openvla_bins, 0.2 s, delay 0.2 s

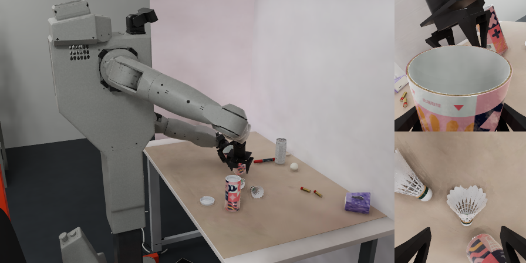R 203 183 1938, 6 87 50, -92 -15 37, 73. L 183 131 2061, 25 38 -89, -85 52 -2, 67. Camera 941, 0 -94 -34

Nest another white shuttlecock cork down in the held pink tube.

128 131 130 128 128 128 210 128 128 128 128 128 128 172
